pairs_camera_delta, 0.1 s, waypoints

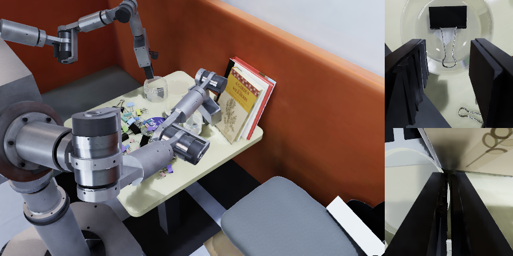R 59 -29 1369, 11 45 88, 56 71 -43, 3. L -175 -226 1429, 15 70 70, 10 69 -72, 30. Camera 939, -1 -72 -69

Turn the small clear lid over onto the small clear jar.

R: position x=+0 y=-1 z=+0 rotation rx=-0.3 ry=-0.3 rz=-0.2 grip=-3 | L: position x=+0 y=+0 z=+0 rotation rx=+0.3 ry=+0.1 rz=+0.0 grip=-1
